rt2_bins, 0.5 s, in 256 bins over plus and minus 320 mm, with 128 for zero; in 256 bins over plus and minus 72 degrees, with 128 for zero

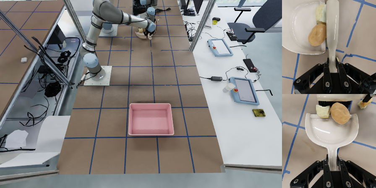R 521 153 67, -4 15 -99, 96 27 0, 30. L 582 413 70, 0 0 -100, -28 96 0, 25. Camera 439 -1131 998, -1 48 -88, 100 0 -1

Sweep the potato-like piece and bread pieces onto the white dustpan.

0 128 128 128 128 128 128 255 130 122 129 128 128 128 255
